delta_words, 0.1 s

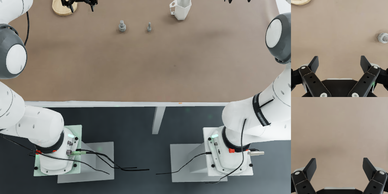R 451 817 815, 1 100 -1, 100 -1 8, 87. L -272 819 751, 0 100 0, 100 0 8, 87. Camera 985, 1 93 37, 100 -2 0

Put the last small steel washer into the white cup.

R right 6 up 6 near 9 tipaway 0 open 1 L right 0 open 1
